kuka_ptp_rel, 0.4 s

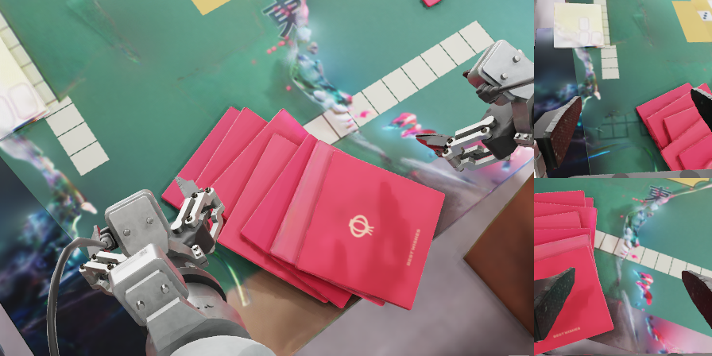R joints -94 26 11 141 63 -29 45, 312 -190 190, 62 12 -78, 27 -96 7, 85. L joints 79 -62 -6 -132 -50 41 -41, 409 116 206, 73 -18 -66, -12 -98 13, 85. Camera 121 186 999, 28 -22 -94, -61 -79 0

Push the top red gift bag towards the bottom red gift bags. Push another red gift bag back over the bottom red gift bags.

R: PTP_REL {A1 4.44, A2 -0.71, A3 -8.87, A4 -0.48, A5 1.48, A6 -1.68, A7 3.10}
R: GRIP(84.6)
L: PTP_REL {A1 -19.91, A2 -0.40, A3 11.32, A4 9.28, A5 -26.03, A6 -0.05, A7 -20.38}
L: GRIP(84.4)
